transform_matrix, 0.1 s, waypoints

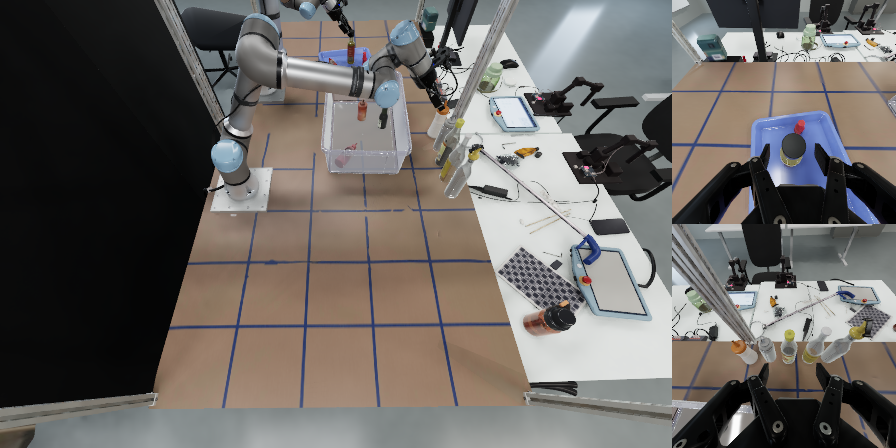R 823 -212 332, 64 0 -77, 1 -100 0, 75. L 511 651 173, 64 0 -76, 1 -100 0, 68. Camera 436 -1116 995, -1 49 -87, 100 0 -1
right matrix: 0.770 0.013 0.638 0.823 0.013 -1.000 0.004 -0.212 0.638 0.005 -0.770 0.332; gripper: 0.075
left matrix: 0.764 0.008 0.645 0.511 0.007 -1.000 0.005 0.651 0.645 0.001 -0.764 0.173; gripper: 0.068

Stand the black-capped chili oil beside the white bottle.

right matrix: 0.771 0.013 0.637 0.824 0.013 -1.000 0.004 -0.212 0.637 0.005 -0.771 0.331
left matrix: 0.764 0.005 0.645 0.522 0.004 -1.000 0.003 0.651 0.645 0.000 -0.764 0.162; gripper: 0.069
